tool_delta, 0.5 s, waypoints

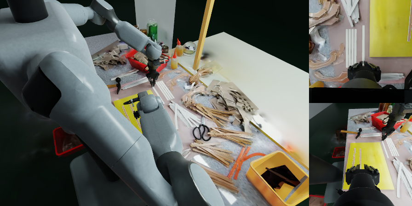R -85 704 551, -24 82 52, 91 0 42, 23. L -13 779 876, 0 100 0, -91 0 -41, 11. Camera 791, 0 74 67, 100 0 0

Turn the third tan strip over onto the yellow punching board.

R500500500500500500501 L500502492499500500492
